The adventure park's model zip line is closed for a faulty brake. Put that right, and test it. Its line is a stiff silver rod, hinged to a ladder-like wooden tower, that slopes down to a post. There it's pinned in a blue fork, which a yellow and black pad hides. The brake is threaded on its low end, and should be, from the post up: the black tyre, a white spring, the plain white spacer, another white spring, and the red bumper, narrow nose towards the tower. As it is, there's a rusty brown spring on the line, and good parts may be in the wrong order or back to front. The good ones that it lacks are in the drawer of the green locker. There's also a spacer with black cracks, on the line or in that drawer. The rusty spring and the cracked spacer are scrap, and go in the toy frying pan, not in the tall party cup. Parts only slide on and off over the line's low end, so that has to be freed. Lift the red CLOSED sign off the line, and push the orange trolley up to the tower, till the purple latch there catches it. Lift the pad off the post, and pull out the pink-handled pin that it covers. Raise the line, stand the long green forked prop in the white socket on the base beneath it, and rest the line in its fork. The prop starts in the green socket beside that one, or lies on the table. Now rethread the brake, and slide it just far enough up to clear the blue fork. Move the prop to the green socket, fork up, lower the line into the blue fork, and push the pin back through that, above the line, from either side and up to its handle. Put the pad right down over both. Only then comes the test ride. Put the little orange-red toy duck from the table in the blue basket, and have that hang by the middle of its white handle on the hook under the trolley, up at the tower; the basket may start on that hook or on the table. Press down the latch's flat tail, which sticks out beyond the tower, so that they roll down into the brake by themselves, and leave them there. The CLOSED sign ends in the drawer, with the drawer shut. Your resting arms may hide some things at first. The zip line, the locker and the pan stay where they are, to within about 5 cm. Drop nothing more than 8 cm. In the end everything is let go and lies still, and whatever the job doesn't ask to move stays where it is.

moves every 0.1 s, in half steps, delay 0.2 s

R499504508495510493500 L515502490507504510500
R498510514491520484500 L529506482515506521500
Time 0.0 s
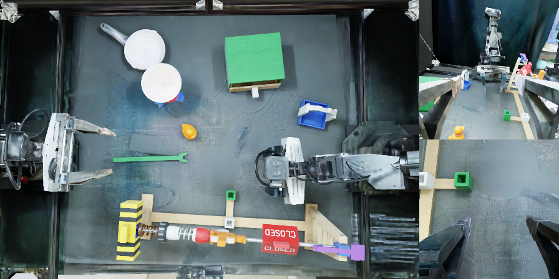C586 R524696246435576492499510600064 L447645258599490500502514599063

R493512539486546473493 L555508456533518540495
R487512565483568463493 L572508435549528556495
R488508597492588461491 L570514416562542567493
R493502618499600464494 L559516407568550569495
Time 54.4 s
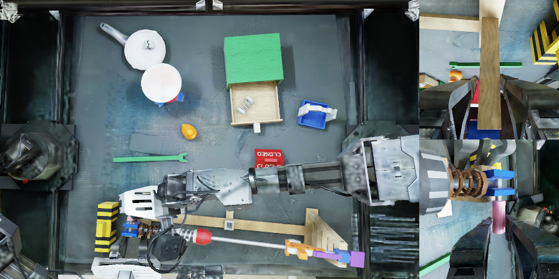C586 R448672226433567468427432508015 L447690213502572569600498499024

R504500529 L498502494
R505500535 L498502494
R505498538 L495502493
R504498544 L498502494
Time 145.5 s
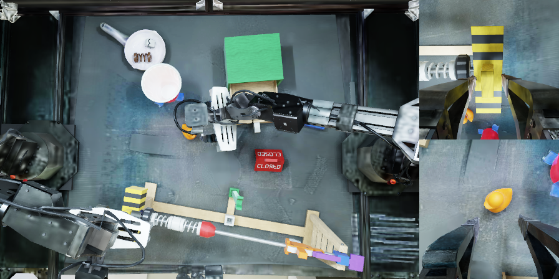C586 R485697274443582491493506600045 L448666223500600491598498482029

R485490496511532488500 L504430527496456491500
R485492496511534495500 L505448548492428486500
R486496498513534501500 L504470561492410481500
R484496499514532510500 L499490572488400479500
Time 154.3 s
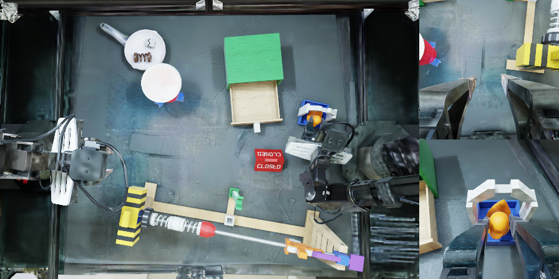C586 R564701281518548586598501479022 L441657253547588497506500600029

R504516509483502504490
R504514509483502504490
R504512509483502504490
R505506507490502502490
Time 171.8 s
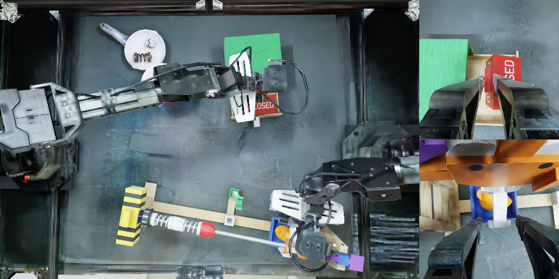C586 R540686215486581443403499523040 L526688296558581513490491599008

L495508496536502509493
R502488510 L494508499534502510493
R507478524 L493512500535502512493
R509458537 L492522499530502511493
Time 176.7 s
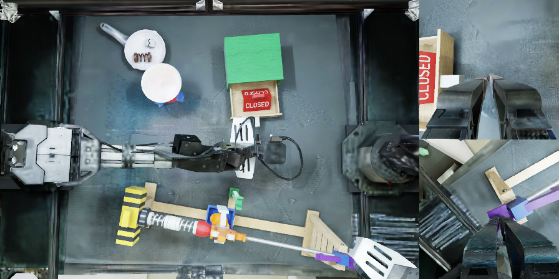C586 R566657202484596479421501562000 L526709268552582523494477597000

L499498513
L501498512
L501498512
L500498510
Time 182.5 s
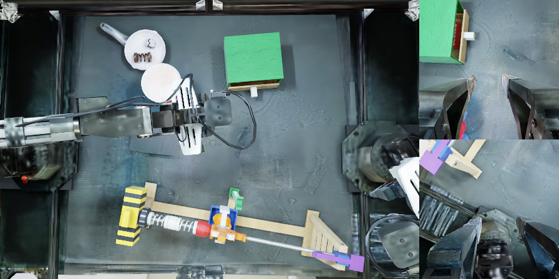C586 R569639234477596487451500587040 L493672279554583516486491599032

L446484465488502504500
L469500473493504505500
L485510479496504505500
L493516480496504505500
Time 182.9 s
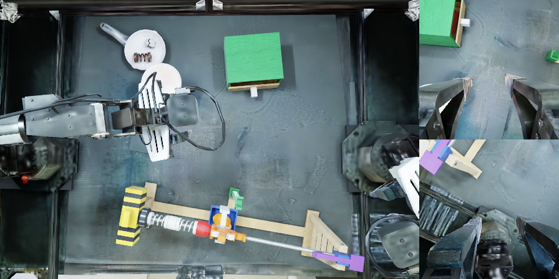C586 R569639234477596487451500587040 L480663275554583509483500599039

L496516481498504504500
L495516482498504504500
L496518481499504506500
L498512484
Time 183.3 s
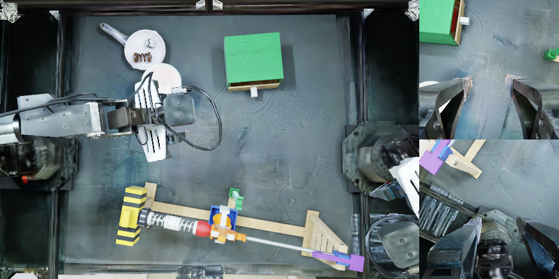C586 R569639234477596487451500587040 L479663275554584509483500599039

L500510486
L500508493
L499508496
L500504497
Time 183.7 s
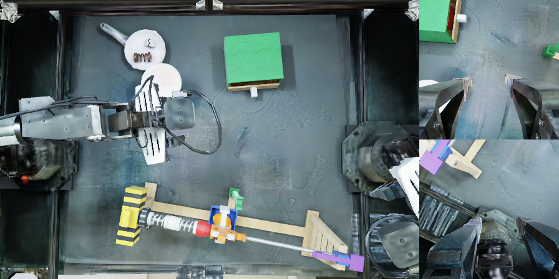C586 R569639234477596487451500587040 L479664273553584508485500599039

hold
hold
hold
hold
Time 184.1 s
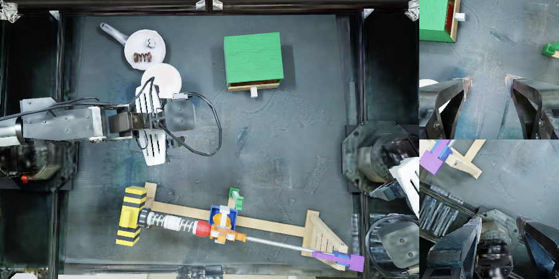C586 R569639234477596487451500587040 L479665273552585508485500599039

hold
hold
hold
hold
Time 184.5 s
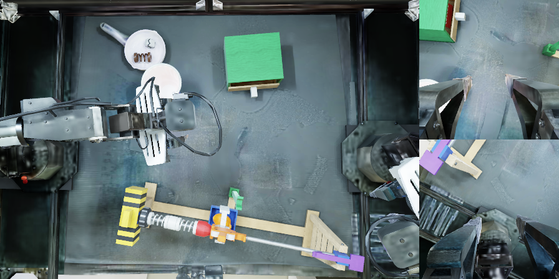C586 R569639234477596487451500587040 L479665273552585508485500599039

hold
hold
hold
hold
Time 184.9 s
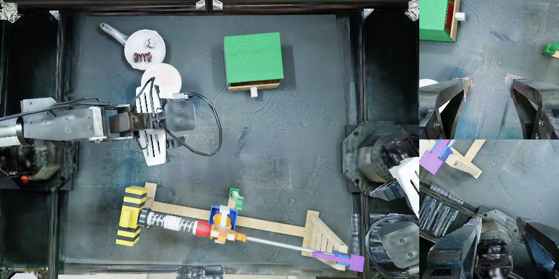C586 R569639234477596487451500587040 L479665273552585508485500599039

hold
hold
hold
hold
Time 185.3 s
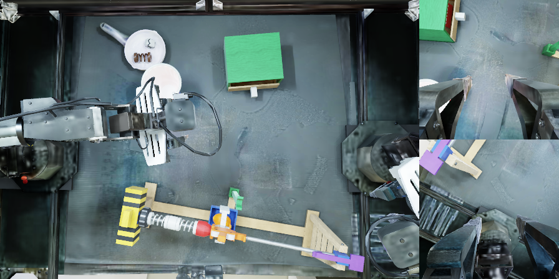C586 R569639234477596487451500587040 L479665273552585508485500599039

done
